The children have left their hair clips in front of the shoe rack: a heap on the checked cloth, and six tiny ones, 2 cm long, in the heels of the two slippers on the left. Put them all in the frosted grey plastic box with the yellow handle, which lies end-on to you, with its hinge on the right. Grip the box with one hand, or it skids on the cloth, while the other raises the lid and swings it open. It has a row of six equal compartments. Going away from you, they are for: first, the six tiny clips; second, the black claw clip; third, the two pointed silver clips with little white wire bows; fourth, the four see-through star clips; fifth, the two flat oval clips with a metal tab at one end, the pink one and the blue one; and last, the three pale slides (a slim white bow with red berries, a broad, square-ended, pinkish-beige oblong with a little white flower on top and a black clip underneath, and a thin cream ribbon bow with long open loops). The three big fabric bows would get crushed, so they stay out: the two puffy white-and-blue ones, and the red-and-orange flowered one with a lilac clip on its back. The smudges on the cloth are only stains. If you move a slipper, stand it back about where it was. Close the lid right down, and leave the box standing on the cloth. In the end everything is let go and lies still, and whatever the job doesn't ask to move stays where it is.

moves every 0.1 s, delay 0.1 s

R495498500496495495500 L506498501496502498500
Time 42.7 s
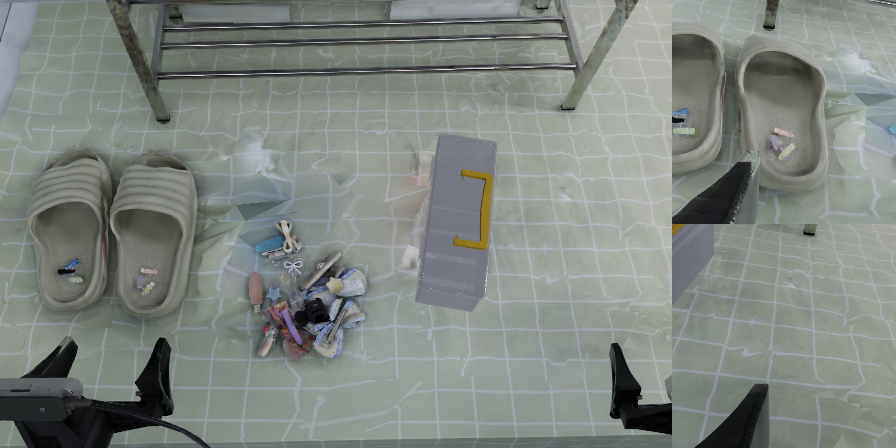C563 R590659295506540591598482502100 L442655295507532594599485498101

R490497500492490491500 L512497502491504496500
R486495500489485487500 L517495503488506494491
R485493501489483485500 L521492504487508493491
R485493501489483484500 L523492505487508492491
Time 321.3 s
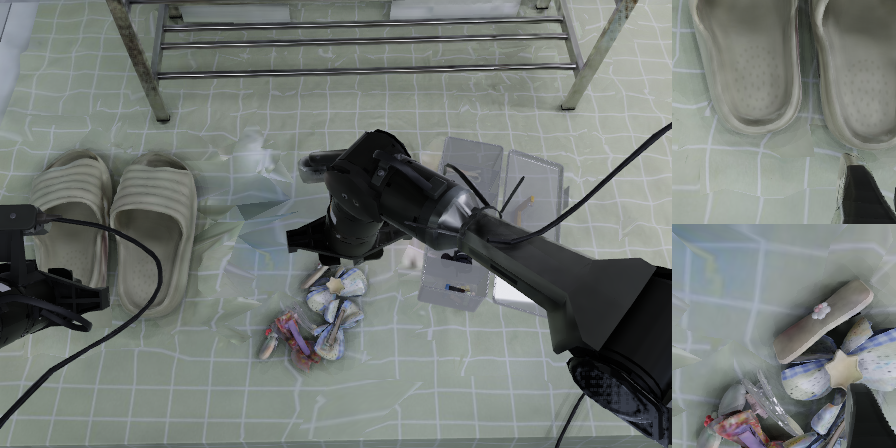C563 R501670324494600504599505511021 L428650309499586551600499503020

R467493469499525506500
R468493468499525507500
R469498468498523506505
R469501468498521505505
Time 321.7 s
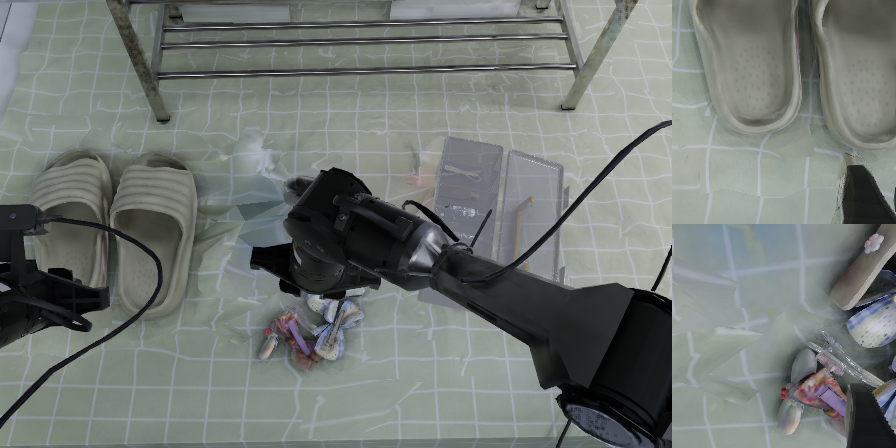C563 R492669313491600504598509483022 L428650309499586551600499503020

R471507472498516503500
R474511477498511502500
R479512482499507501500
R486507489500504501500
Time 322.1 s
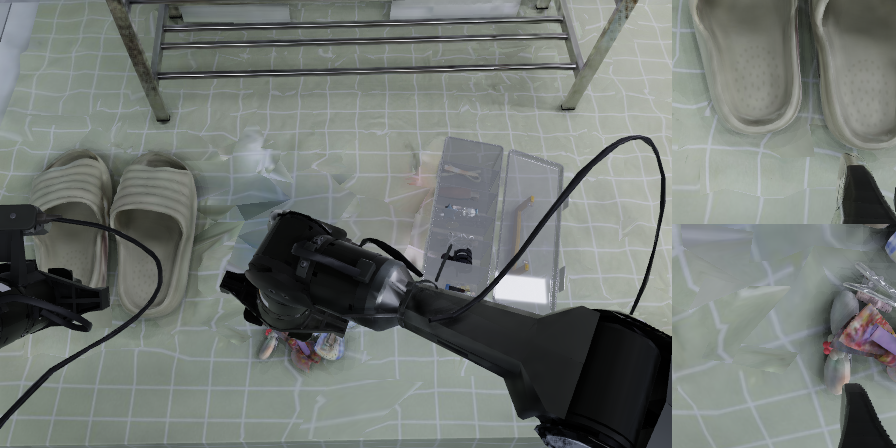C563 R484672304491600503594510466025 L428650309499586551600499503020

R488506492
R488506494501501501500
R488506494
R489506494
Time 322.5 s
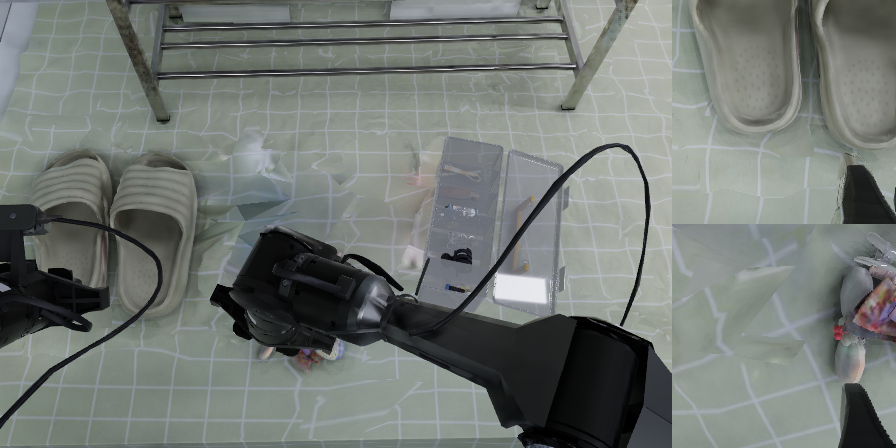C563 R481675301492600503593509463025 L428650309499586551600499503020

R490505495500500501500
R490504495
R491504495
R492504494500500500500
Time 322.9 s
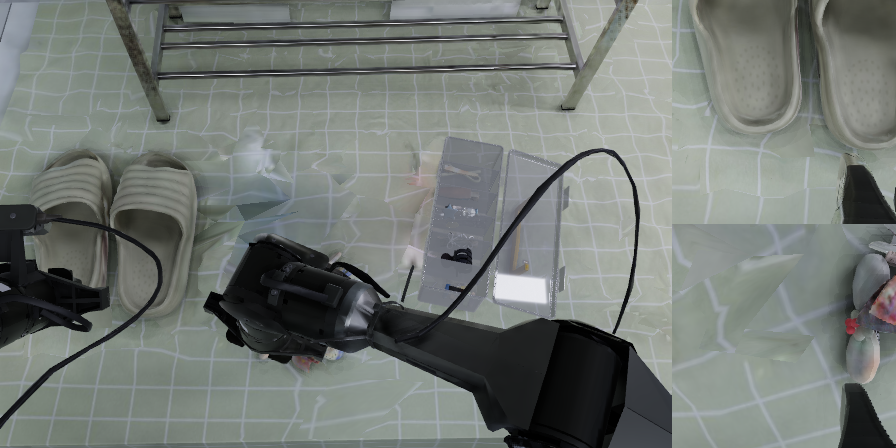C563 R479677300493600502592508463025 L428650309499586551600499503020

R492502495
R494500497
R496499498
R497498498
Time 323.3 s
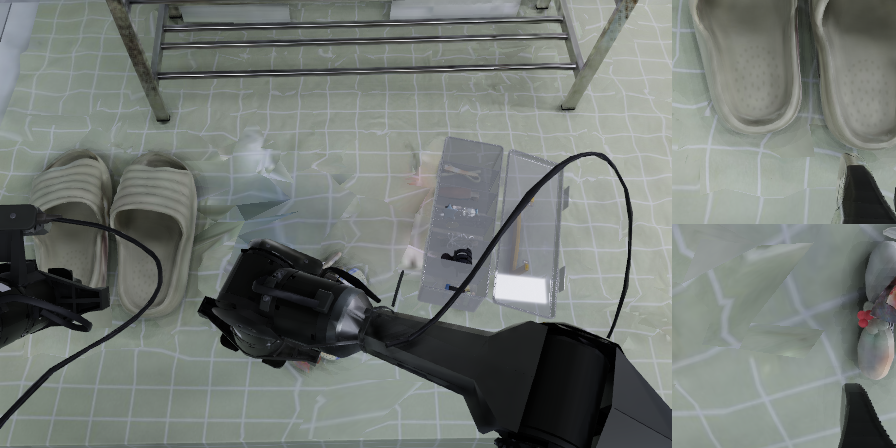C563 R478678300492600502592508462025 L428650309499586551600499503020

R498498498
R498498498
R498499498
R499499498
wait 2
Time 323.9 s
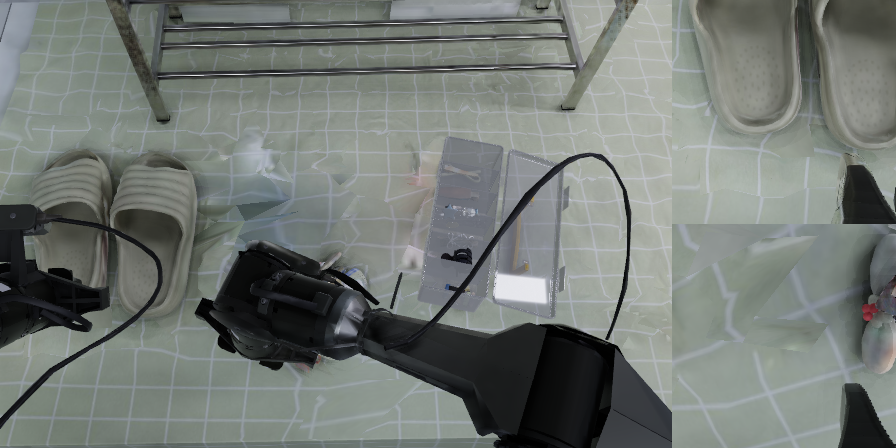C563 R477678299492600503592508463025 L428650309499586551600499503020

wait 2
R500503501
R500506501
R501508501499500499500
R501511502
R501512502499500498500
R501512503
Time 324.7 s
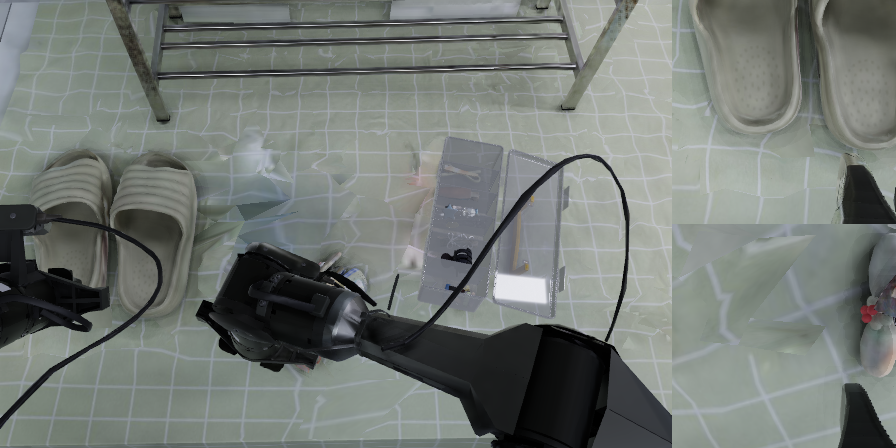C563 R477680299493600502593507463025 L428650309499586551600499503020

R500511503499500498500
R500510504
R499510504
R499510504499500499500
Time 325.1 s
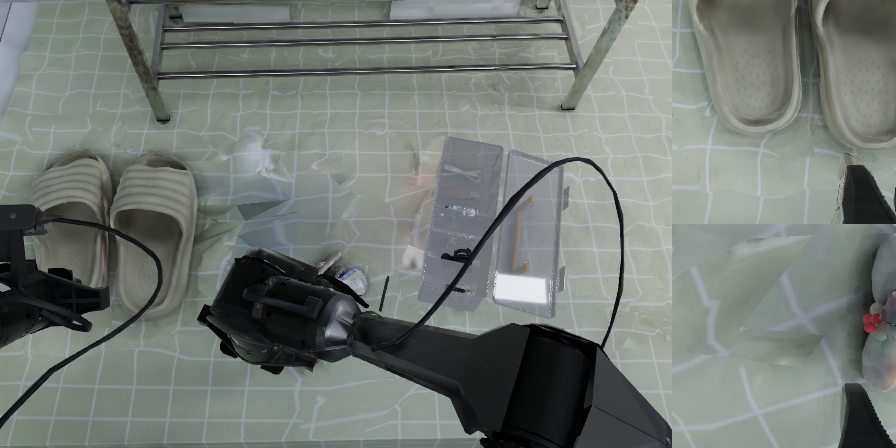C563 R477683299495600501593505463025 L428650309499586551600499503020

R499507504
R500507503
R500507503500500499500
R500506503
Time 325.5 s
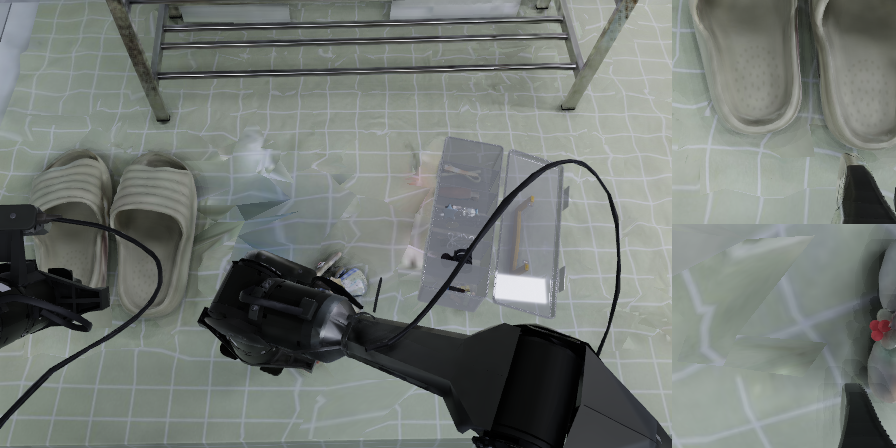C563 R477685299497600501593503463025 L428650309499586551600499503020

R500507503
R500507503
R499506503
R500505503
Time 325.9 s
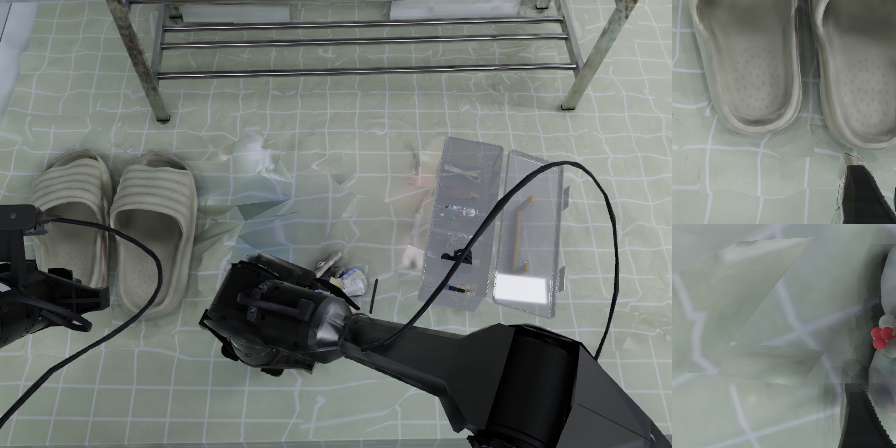C563 R477687299498600500593502463025 L428650309499586551600499503020

R500506503
R500506503
R501505503
R501505503
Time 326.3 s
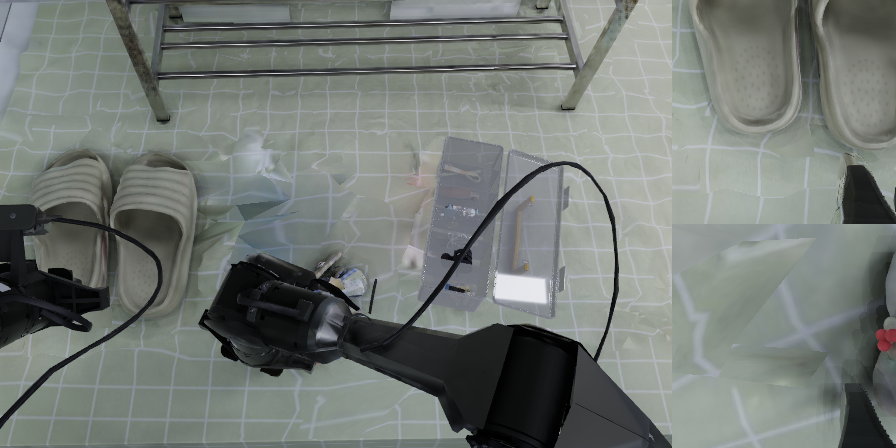C563 R477687299497600501593503463025 L428650309499586551600499503020

R501504503
R501504503
R501503502
R501502502
R501501502
